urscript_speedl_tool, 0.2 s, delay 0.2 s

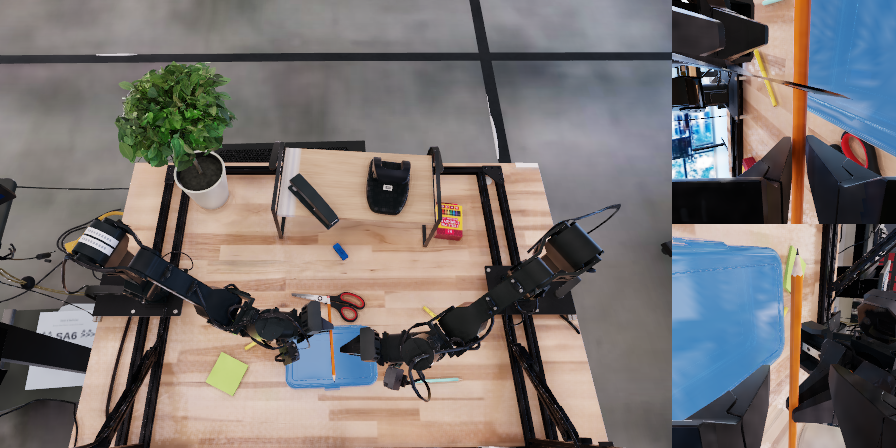R 40 911 127, -89 46 0, -46 -89 -1, 30. L -11 929 181, 87 49 5, -48 87 -7, 6. Camera 1051, 1 91 42, 100 -1 0

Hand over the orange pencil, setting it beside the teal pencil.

speedl(in_tool([0.000, 0.000, 0.000, 0.00, 0.00, 0.00]), a=5) # right
rq_move(158) # right
speedl(in_tool([0.002, -0.006, 0.006, 0.01, 0.05, 0.09]), a=5) # left
rq_move(255) # left
